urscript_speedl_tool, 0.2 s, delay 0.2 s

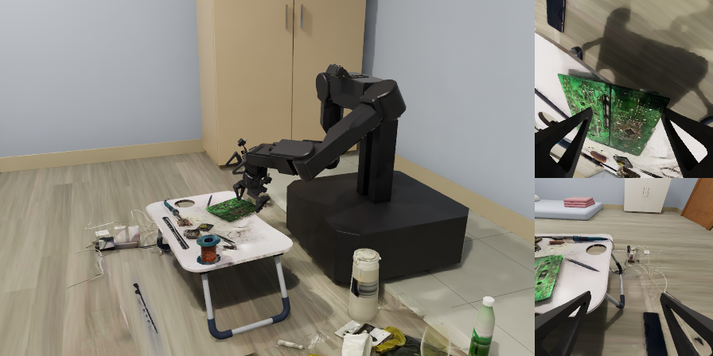R -160 712 2080, -87 37 -31, -35 -4 94, 99. L -74 771 1809, -20 97 15, 74 25 -62, 99. Camera 798, 0 34 94, 100 0 0

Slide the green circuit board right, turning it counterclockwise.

speedl(in_tool([0.000, 0.000, 0.000, 0.00, 0.00, 0.00]), a=5) # right
rq_move(2) # right
speedl(in_tool([-0.005, 0.025, -0.102, -0.01, 0.00, 0.00]), a=5) # left
rq_move(1) # left
